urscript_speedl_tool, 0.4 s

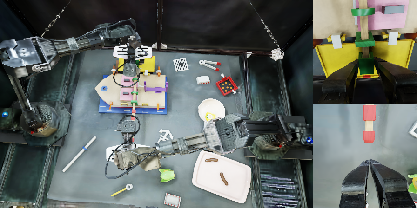R -92 815 106, -1 97 24, 100 1 2, 0. L -86 786 487, 0 100 6, -100 0 3, 24. Camera 899, 0 94 35, 100 0 0

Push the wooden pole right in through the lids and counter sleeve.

speedl(in_tool([0.000, 0.000, 0.000, 0.00, 0.00, 0.00]), a=5) # right
rq_move(255) # right
speedl(in_tool([-0.001, -0.001, 0.002, 0.00, 0.00, 0.00]), a=5) # left
rq_move(207) # left
